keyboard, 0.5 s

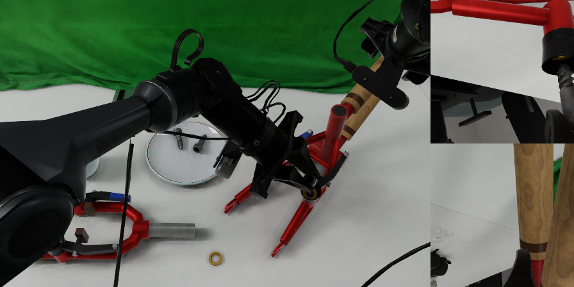R 323 304 472, 32 73 60, -73 -21 65, 60. L 156 393 282, 75 63 -18, 45 -30 84, 20. Camera 536, 3 75 67, 100 -3 0

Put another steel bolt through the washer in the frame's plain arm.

R> x1 L> x12
